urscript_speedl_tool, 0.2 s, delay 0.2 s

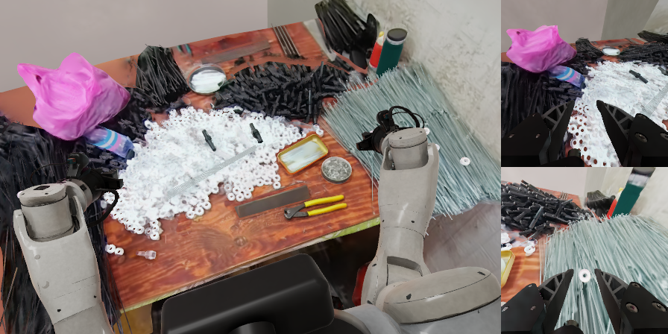R 318 830 658, -4 64 77, 96 -18 20, 40. L -393 753 497, 6 62 78, 100 -4 -5, 39. Camera 882, -4 83 56, 100 4 0

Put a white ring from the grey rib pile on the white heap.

speedl(in_tool([-0.018, -0.002, 0.021, 0.00, 0.00, 0.00]), a=5) # right
rq_move(133) # right
speedl(in_tool([-0.044, -0.237, -0.075, 0.23, -0.04, -0.29]), a=5) # left
rq_move(132) # left
